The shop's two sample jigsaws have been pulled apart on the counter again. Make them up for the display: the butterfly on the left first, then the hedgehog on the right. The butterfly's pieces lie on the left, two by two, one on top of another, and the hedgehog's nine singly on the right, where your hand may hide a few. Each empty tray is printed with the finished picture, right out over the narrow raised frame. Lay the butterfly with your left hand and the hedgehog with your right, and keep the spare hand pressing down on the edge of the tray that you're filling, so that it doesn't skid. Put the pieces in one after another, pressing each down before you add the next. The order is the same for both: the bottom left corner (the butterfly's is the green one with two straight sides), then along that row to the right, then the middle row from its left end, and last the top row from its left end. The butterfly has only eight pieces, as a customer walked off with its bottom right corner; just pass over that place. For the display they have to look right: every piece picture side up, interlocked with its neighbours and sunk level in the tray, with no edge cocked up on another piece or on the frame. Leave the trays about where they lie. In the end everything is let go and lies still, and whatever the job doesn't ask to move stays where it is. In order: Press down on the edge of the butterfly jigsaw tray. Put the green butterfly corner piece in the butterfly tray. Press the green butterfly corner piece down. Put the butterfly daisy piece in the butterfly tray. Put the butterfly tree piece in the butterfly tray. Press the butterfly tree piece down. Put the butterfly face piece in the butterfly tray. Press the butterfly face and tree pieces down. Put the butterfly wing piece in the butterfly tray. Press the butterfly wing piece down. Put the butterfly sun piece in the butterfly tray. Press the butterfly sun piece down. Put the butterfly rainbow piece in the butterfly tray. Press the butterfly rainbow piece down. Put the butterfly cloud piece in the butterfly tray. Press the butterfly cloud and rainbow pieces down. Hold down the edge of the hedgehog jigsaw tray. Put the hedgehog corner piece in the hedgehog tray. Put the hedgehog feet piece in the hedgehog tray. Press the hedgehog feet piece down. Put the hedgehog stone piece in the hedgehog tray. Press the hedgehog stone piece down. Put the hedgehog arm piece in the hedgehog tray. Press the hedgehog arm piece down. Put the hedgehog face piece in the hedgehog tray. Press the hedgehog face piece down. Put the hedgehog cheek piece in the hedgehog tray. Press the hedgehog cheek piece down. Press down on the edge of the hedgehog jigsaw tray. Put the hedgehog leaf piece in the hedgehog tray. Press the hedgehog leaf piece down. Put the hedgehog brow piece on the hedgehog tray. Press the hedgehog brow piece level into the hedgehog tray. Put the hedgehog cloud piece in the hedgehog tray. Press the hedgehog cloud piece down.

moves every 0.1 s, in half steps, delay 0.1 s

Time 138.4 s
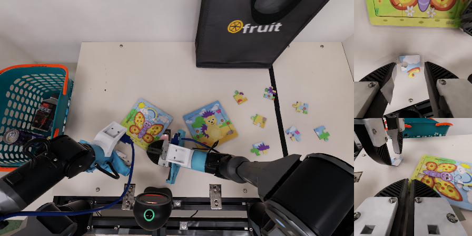C574 R474644262410539521522499597004 L448644254503600503588499452052

R540582478486500470500 L498518499
R540582478487500468500 L497510498
R540582478487500468500 L497506498
R540582478484500469500 L497506498
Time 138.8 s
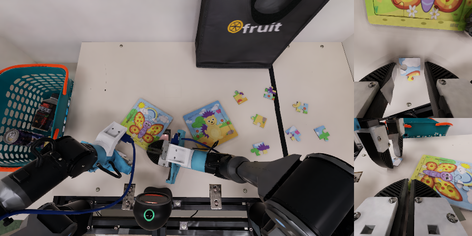C574 R474644262410539521522499597004 L448646255503600504589499455052

R542582479486500470500 L497506498
R542582479487500468500 L497506498
R540582478487500468500 L497506498
R540582478486500470500 L497504498
R540582478486500470500
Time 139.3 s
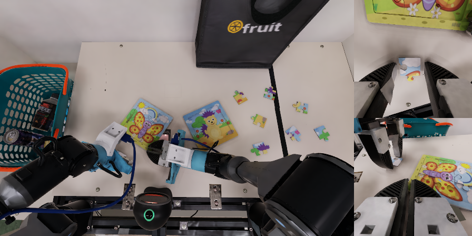C574 R474644262410539521522499597004 L448646254502600503590499456052

R540582478486500470500
R540582478484500469500 L498502499500502500482
R540582478486500470500 L498502499500500500482
R540582478487500468500 L498502499500502500490
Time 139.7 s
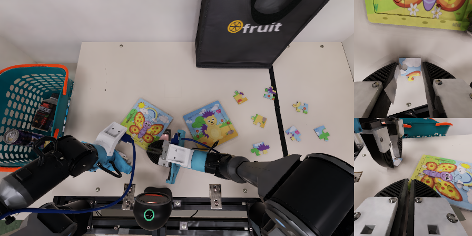C574 R474644262410539521522499597004 L448646254502600503590500456042

R540582478487500468500 L499502497500500500495
R540582478486500470500 L499502497500500500495
R542582479486500470500 L499502497500500500495
R540582478486500470500 L499494497500500500505
R540582478486500470500 L499486497
R540582478484500469500 L509472508498502499500
R540582478484500469500 L519460519
R540582478486500470500 L543454544500504500500
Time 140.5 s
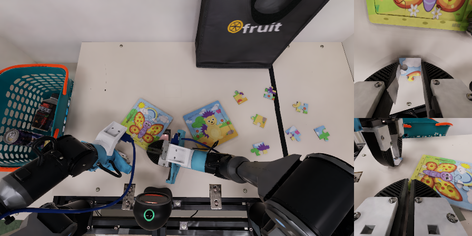C574 R474644262410539521522499597004 L448645255502600503590500455039

R540582478487500468500 L563458561500506500500
R540582478487500468500 L582466577500508500500
R540582478486500470500 L591472588500508500500
R540582478486500470500 L595478593500508500500
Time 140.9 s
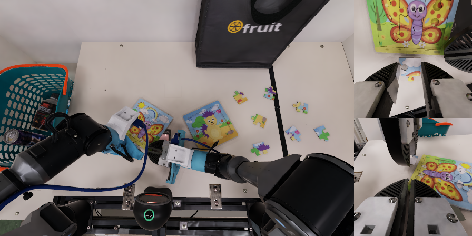C574 R474644262410539521522499597004 L457640264502600503588500453039

R540582478486500470500 L597482594499508502500
R540582478486500470500 L591488585497508501500
R540582478484500469500 L582492577497508501500
R540582478486500470500 L562498555500508500500
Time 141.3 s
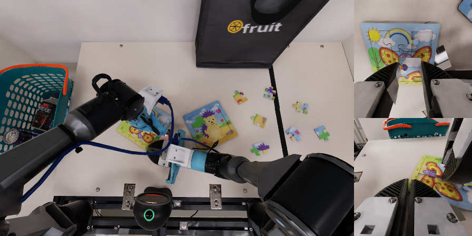C574 R474644262410539521522499597004 L475639282502600503586500449039

R540582478487500468500 L547500539500506500500
R540582478487500468500 L530504516
R540582478486500470500 L518504504
R540582478486500470500 L512502496
